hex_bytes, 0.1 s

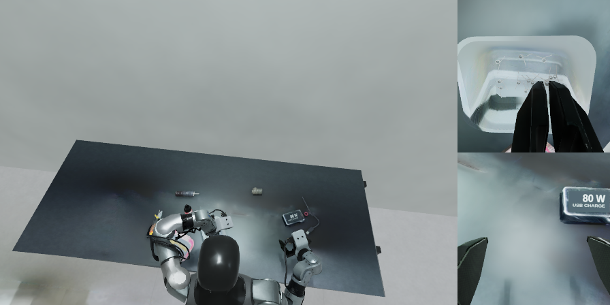R 288 1109 318, -28 62 74, 94 2 34, 82. L -28 1145 346, 22 97 6, 30 -1 -95, 4. Camera 1217, 2 82 57, 100 -2 0

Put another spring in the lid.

8008008008008008000008067FD800800800800FC9
